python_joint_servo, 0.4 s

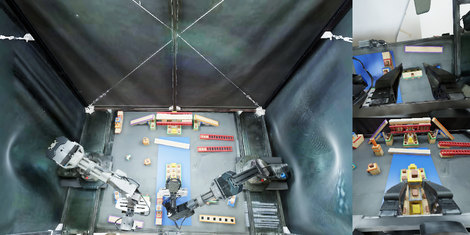R joints 26 48 -18 -55 98 131, -36 0 64, 91 0 -41, -1 -100 -2, 31. L joints -27 -1 20 -23 65 75, -226 181 152, -38 6 -92, 8 100 3, 53. Camera -248 -11 1233, 45 0 -89, 1 -100 1
right.servo_j([0.450, 0.843, -0.317, -0.967, 1.714, 2.282])
right.gripper.move(0.031)
left.servo_j([-0.466, -0.015, 0.353, -0.407, 1.137, 1.314])
left.gripper.move(0.053)

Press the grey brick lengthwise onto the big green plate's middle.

right.servo_j([0.456, 0.856, -0.302, -0.997, 1.711, 2.276])
right.gripper.move(0.000)
left.gripper.move(0.054)
